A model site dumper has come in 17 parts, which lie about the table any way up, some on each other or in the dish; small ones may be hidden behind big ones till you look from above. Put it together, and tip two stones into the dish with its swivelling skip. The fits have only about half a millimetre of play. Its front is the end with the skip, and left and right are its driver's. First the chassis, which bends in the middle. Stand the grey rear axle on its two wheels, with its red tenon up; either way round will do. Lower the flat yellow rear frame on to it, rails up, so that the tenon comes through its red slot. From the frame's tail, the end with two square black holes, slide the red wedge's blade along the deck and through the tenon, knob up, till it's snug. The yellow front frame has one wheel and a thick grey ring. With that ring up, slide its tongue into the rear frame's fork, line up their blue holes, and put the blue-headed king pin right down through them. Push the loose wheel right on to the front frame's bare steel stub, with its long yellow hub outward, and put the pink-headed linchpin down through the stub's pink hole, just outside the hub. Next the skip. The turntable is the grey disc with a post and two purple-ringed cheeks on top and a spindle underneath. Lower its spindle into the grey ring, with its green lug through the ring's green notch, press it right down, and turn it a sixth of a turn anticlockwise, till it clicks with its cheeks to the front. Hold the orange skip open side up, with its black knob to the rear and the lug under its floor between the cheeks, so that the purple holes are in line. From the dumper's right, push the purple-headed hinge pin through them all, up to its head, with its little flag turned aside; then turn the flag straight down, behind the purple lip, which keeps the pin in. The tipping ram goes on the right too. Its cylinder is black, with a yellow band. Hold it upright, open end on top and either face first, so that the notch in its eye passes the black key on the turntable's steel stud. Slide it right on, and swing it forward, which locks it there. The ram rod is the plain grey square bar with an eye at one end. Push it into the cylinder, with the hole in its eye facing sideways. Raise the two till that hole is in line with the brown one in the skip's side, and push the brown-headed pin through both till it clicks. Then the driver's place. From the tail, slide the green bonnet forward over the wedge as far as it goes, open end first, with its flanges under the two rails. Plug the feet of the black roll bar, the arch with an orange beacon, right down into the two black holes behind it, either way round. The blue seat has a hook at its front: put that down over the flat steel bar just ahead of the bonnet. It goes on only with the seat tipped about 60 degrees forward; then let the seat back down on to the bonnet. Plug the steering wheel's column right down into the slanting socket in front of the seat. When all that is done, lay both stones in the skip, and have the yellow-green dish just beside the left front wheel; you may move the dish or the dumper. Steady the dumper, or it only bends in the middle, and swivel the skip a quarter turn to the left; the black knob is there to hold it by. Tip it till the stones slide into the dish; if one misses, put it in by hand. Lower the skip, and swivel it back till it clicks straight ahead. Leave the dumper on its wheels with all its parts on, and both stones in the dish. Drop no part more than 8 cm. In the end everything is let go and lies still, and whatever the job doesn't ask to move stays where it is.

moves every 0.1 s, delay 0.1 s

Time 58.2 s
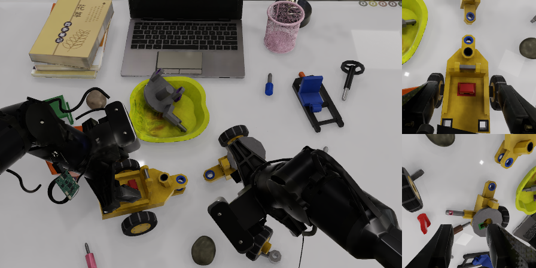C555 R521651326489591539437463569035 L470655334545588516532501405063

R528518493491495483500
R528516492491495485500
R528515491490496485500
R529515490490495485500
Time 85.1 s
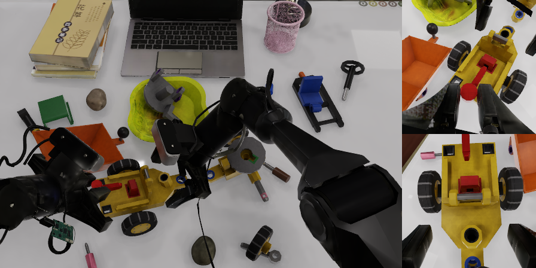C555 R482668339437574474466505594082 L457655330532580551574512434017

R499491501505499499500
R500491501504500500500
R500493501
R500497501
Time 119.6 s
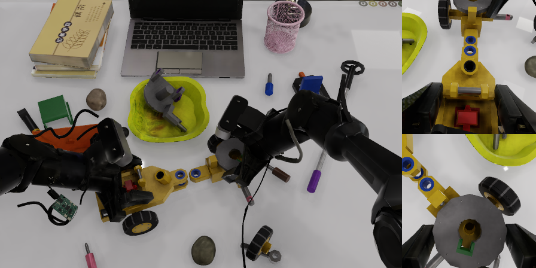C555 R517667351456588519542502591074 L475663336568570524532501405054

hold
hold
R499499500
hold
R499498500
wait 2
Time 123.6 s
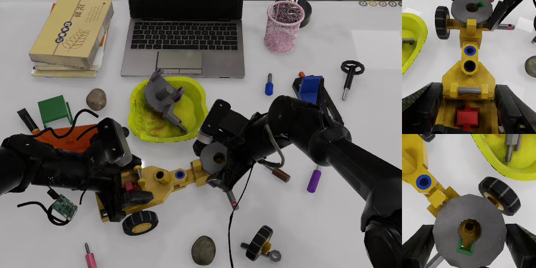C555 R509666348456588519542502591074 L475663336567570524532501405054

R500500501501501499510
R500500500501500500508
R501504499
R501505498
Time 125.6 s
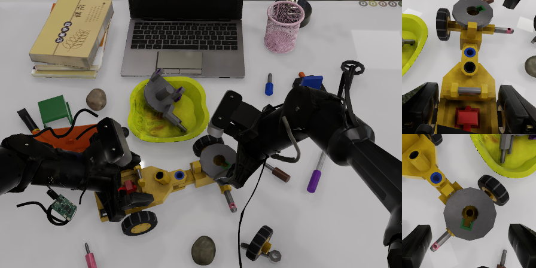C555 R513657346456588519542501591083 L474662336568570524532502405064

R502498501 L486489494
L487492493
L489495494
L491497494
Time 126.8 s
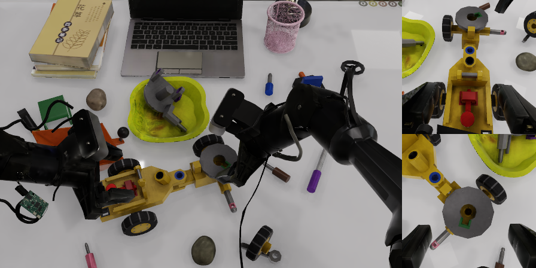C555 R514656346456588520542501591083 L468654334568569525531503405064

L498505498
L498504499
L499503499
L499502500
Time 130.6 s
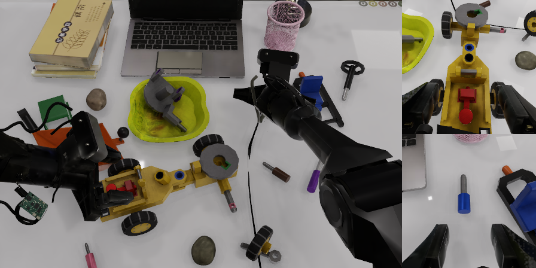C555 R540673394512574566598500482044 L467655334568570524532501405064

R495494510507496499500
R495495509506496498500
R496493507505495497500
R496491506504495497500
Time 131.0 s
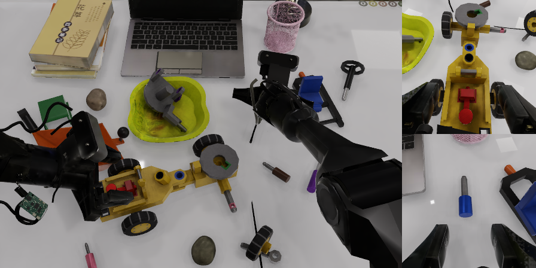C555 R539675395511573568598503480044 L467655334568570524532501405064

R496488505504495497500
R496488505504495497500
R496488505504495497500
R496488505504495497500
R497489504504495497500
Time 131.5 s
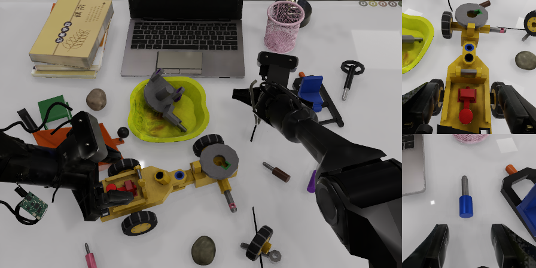C555 R539675396511572569598503481044 L467655334568570524532501405064

R497490503503497498500
R498492501502498499500
R498494500
R499497500
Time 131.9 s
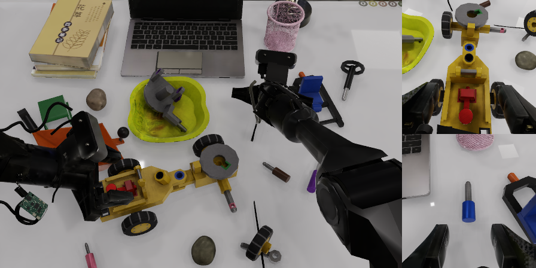C555 R539673397510570571599501485044 L467655334568570524532501405064

hold
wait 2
R500504503
R500507505501500500500
R501512510
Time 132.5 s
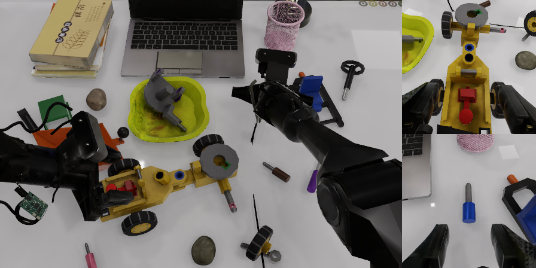C555 R539673397510570571599501485044 L467655334568570524532501405064

R501518514502500500500
R502519515
R504517514
R505511511
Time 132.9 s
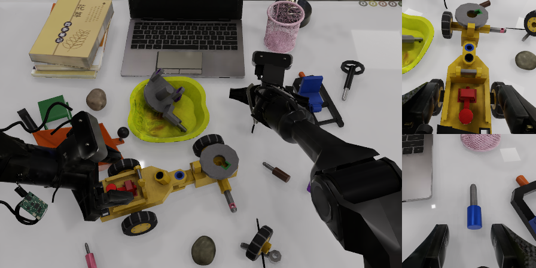C555 R537677400509568572599501486044 L467655334568570524532501405064

R506506508
R506504505
R506504503
R506504502499501500460
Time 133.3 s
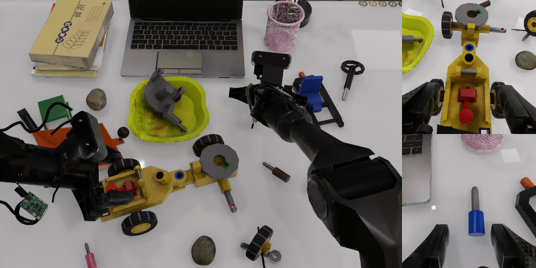C555 R538679402509568573599501487044 L467655334568570524532501405064

R505504502499501500460
R505504501499501500471
R504504500499501500483
R503504499499501500484
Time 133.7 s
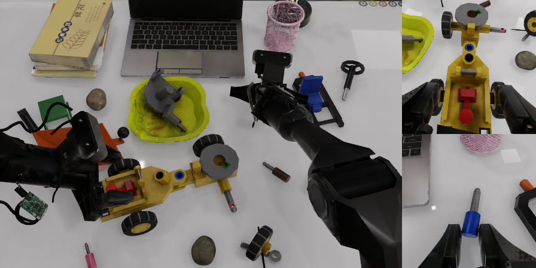C555 R538678403509568573599501487018 L467655334568570524532501405064

R503503499499501500484
R502503499
R502503499
R502494499
R502484499
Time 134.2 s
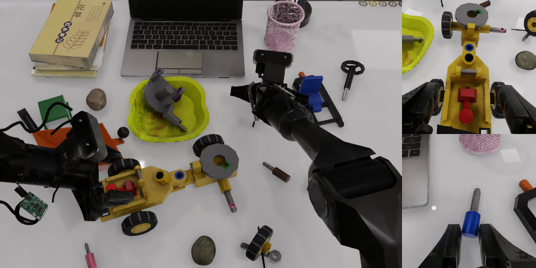C555 R538678403509568573599502486018 L467655334568570524532501405064

R502477498
R501470498
R499472500
R496474503503499500490
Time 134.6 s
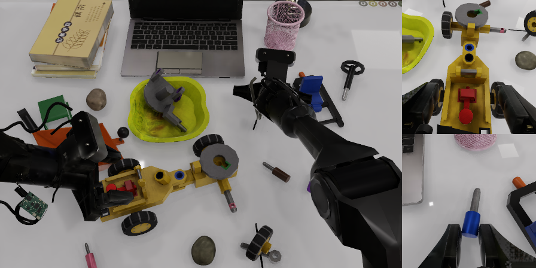C555 R540677402511571570599500485018 L467655334568570524532501405064

R495478504504498501490
R495480504504498501490
R494480504505498501490
R494480504505498501490
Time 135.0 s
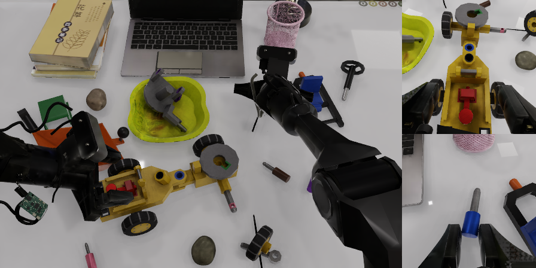C555 R540676402511571569599500484018 L467655334568570524532501405064

R494483504504499501490
R495489503503498500490
R495495502
R496497501
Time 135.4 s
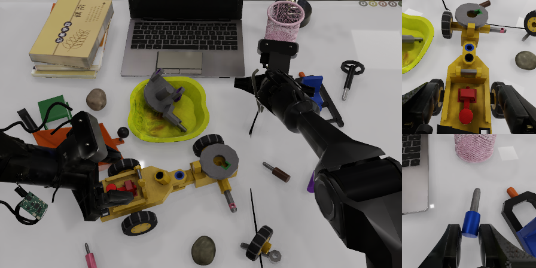C555 R540672402510569571599501485018 L467655334568570524532501405064

R497499501
hold
hold
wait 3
R499497498499502502490 L505505502500501502516
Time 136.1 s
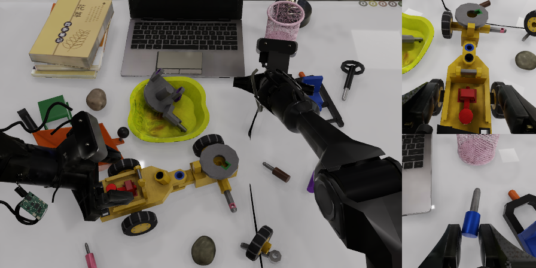C555 R540671403510569572599500486018 L467655334568570524532501405064

R498494496499504505490 L511511504499501503516
R495486490497508510490 L509509505499501503509
R493479485496512514490 L508503503
R489477479494515518490 L504498502
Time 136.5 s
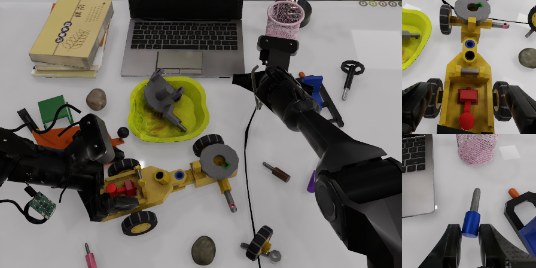C555 R538668401509570571598506482018 L468659334566572523532501405079

R486478477493515520490 L503496502
R484484476492515521490 L503496501
R482490475491514521490 L503496501
R481495474490514521490 L503497501
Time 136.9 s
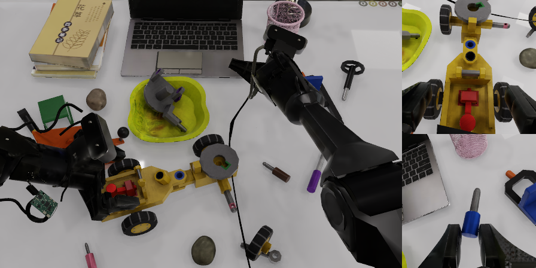C555 R534660395505575566591524465018 L469658335566572522532501405079

R479497474490514521490 L502498501
R478498472489514521490
R477500471488513521490
R475501470487513521490
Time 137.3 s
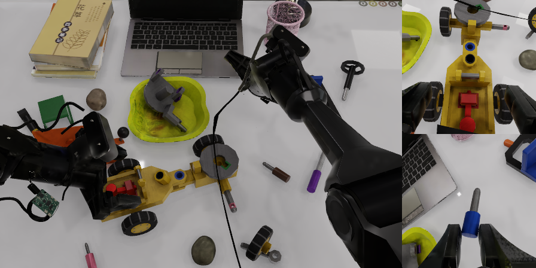C555 R527656387497581558575540447018 L469658335566572523531501405079

R474501469487512521490
R473500467486512521490
R472499466485511520490
R471498465484511520490
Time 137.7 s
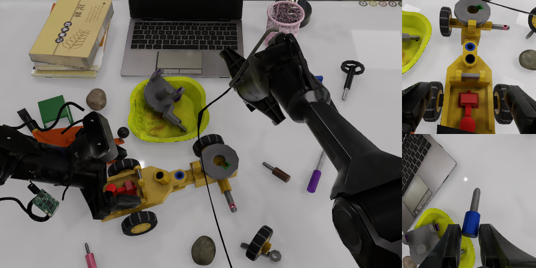C555 R520653379487585551559548435018 L469658335566572523531501405079

R470498464483510521490
R469498464483510521490
R468498463482509520490
R469497464482508519490
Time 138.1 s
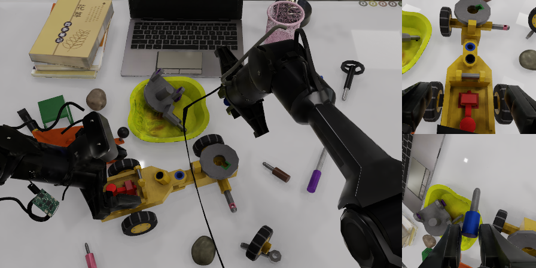C555 R512648369475587543541549423018 L469658335566572523531501405079

R469497464482507518490
R470497464481507518490
R470497463481506518490
R469500462480505518490
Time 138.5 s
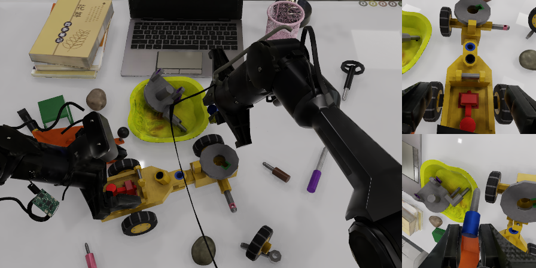C555 R504642360463587534525544414018 L469658335566572523531501405079

R468502461479504518490
R475506471483502513490
R476509472484502513490
R477511473484502513490
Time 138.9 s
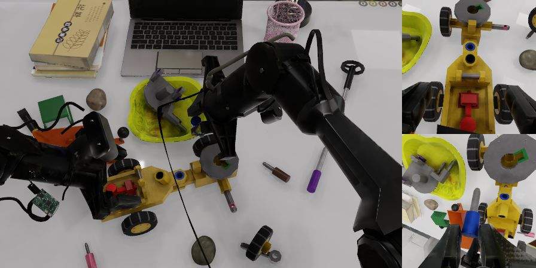C555 R498639352453584526515536408018 L469658335566572523531501405079

R478512474484502513490
R479515480486502511490
R482518484488501510490
R484519486489501509490
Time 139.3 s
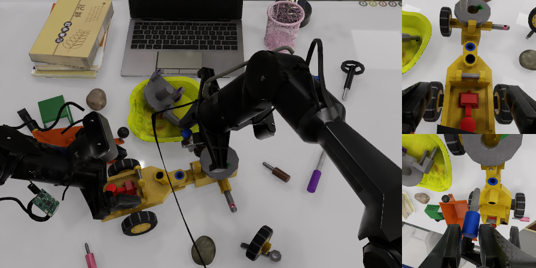C555 R494640346446582520510529405018 L469658335566572523531501405079

R486518487490501508490
R487515489491500507490
R489515490492500506490
R489516491492499505490
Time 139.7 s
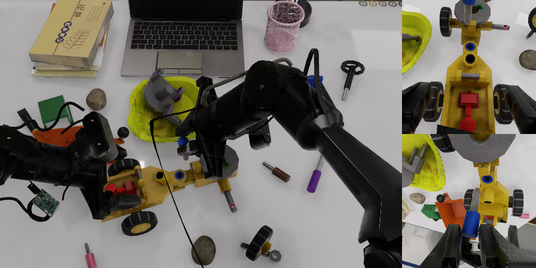C555 R492643344444581518507527404018 L469658335566572523531501405079

R490518492492499505490
R490518492493499505490
R491517492492500504490
R491515492492500504490
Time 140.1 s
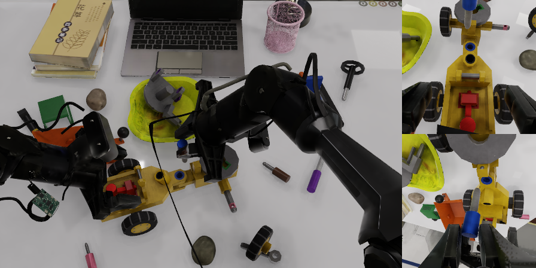C555 R492645344443580518507527404018 L469658335566572523531501405079

R491513492492500504490
R491513492492500504490
R491513492492500504490
R491512492492500504490
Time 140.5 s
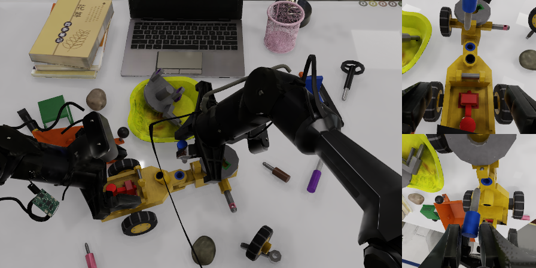C555 R492645344443580518507527404018 L469658335566572523531501405079

R492511493493499504490
R494509495494499502490
R497505496496499501490
R499502497
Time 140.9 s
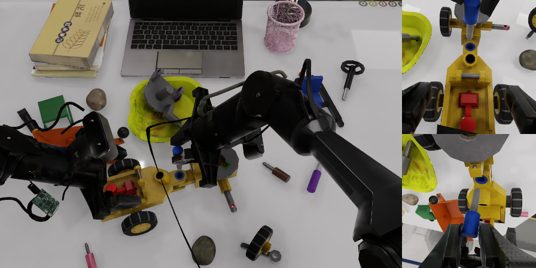C555 R490648343441579514507522403018 L469658335566572523531501405079

hold
hold
hold
hold
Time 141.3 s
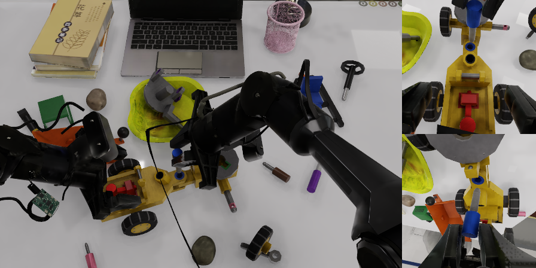C555 R490648342441579513507521402018 L469658335566572523531501405079

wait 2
R500502501
R500505502
R500506501
R500508501
R500510502
R500510502
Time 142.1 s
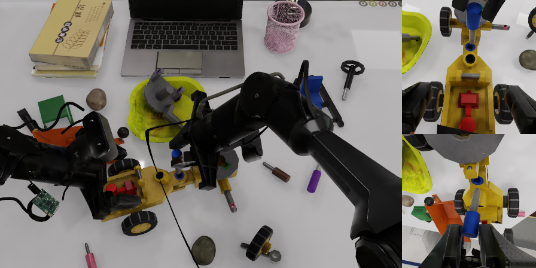C555 R490649342440579512507520402018 L469658335566572523531501405079

R501509502
R501507501
R501505501
R501505500
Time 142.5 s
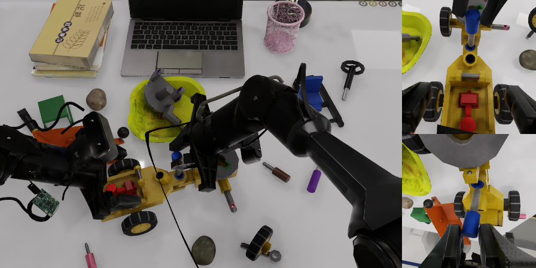C555 R489651342440579512507520402018 L469658335566572523531501405079

R501504500
R501504501
R501503501
R501503501
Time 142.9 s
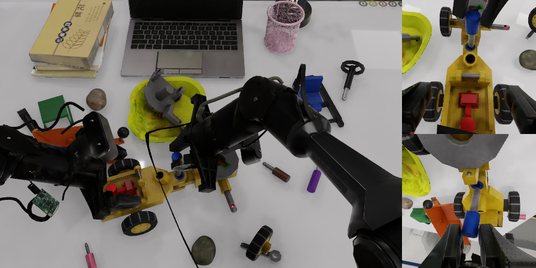C555 R489651342440579512507520402018 L469658335566572523531501405079

R500503500
R500502500
hold
hold
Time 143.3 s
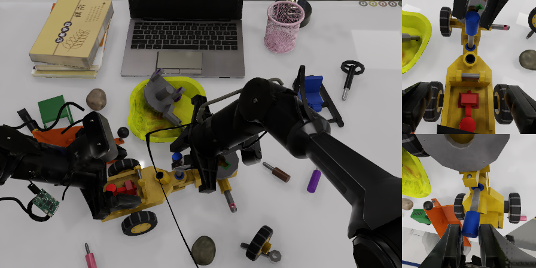C555 R490652342440579512507521402018 L469658335566572523531501405079

hold
R500501500
R500502500
R501504500500500501490
R501505500
R501506500
R501508501
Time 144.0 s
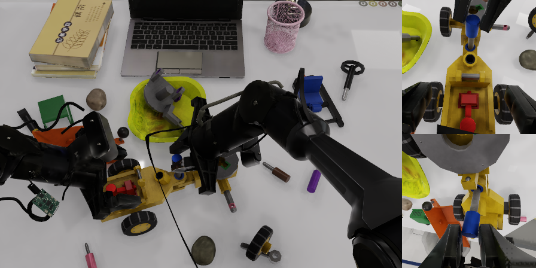C555 R489653342440579513507521403018 L469658335566572523531501405079

R501509501
R501509501
R501505500
R501502500
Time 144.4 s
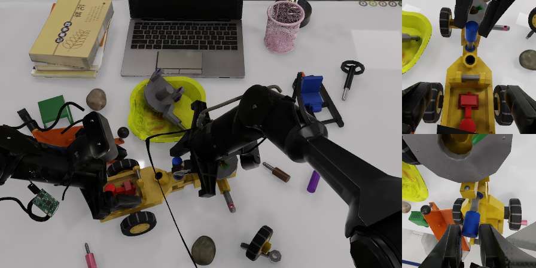C555 R489656342440579512507521403018 L469658335566572523531501405079

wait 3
L503503500
L505506500
L507509501
L508510501
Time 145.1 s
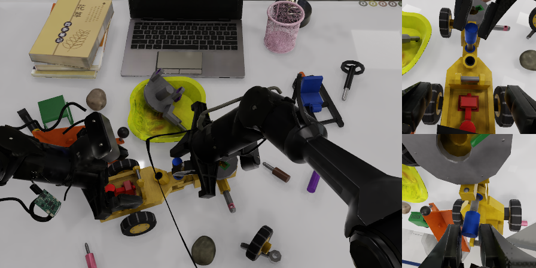C555 R489656342440579513507521402018 L470658335565572523531502405079

L508510501
L506509501
L506509501
L506509501
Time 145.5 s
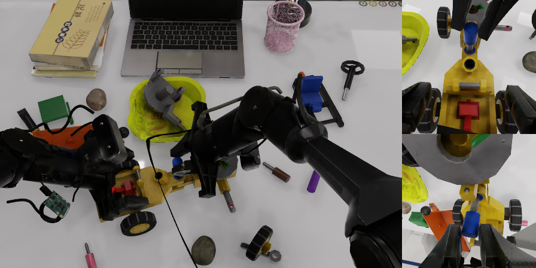C555 R490656342440579513507521402018 L472661336565572523531502405079

L506507500
L504505500
L503504500
L502503500
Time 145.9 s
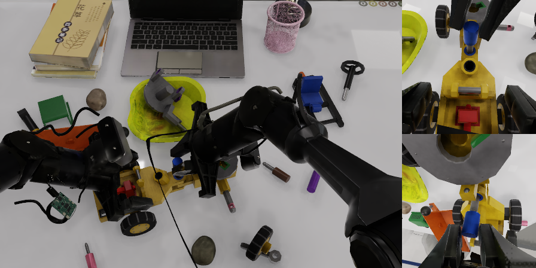C555 R490656342440579513507521402018 L474663336565572523531502405079

L501502499
L501501499500500499494
L501501499500500499494
L501501499500500499488
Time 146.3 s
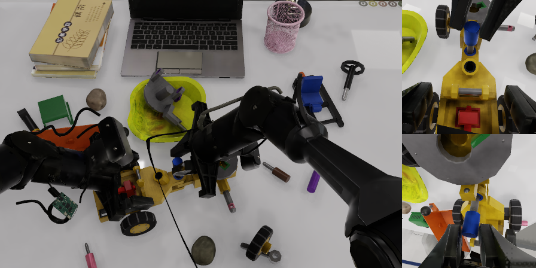C555 R490656342440579513507521402018 L474663337566572523532502405076

L500502498499500500488
L499502498499500500488
L499501499499500500488
L500501499499500500488
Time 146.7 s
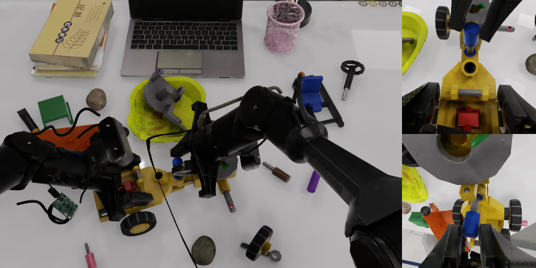C555 R490656342440579513507521402018 L474663336566572523532502405059

L500501499499500500488
L500500499500500500488
L500500499500500500494
L500500500500500500494
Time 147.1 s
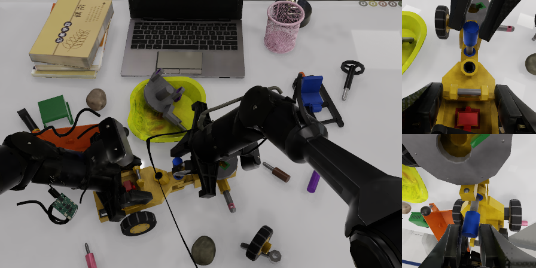C555 R490656342440579513507521402018 L474663336566572523532502405054

L500500499500500500494
L500500500500500500504
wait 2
R500500500500501500490
R500501500500502500490
R500502500499505500490
R500503500500509500490
R499504500500506500490
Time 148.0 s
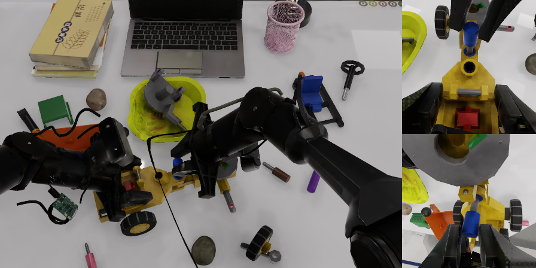C555 R490656342440579514504520402018 L474663336566572523531502405054

R499504500
R499505500501494499490
R499505499501487499490
R499506499501486499490
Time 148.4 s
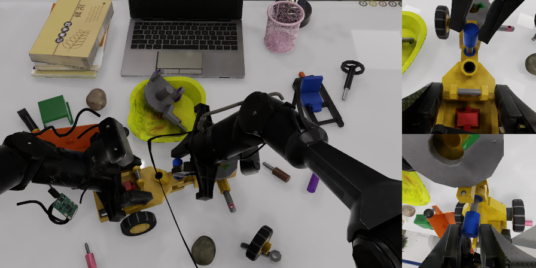C555 R490657342440579515503521402018 L474663336566572523531502405054

R500505500501488500490
R500504501500498500490
R500504501499506500490
R500505502499513500490
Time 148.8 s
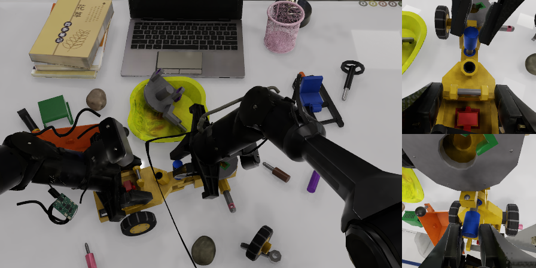C555 R490658342439579510512521403018 L474663336566572523531502405054

R500505501499517500490
R500503500500514500490
R500501500500511500490
R499501500500506500490
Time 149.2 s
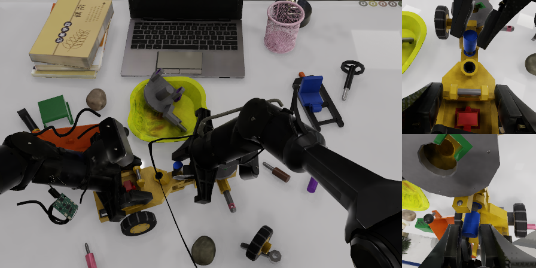C555 R490660342441579518497520402018 L474663336566572523531502405054

R499500500500503499490
hold
hold
hold
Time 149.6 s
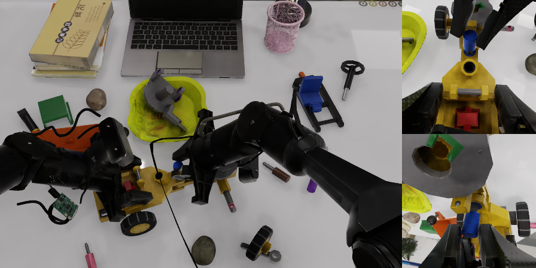C555 R490660342441579520493519402018 L474663336566572523531502405054

hold
hold
hold
hold
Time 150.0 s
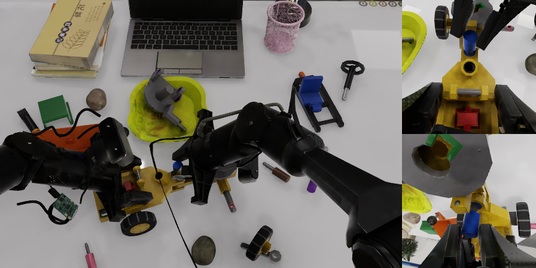C555 R490660342442579520493520402018 L474663336566572523531502405054

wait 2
R500501500501498500490
R500502500501496501490
R500503499501493501490
R500504499500492501490
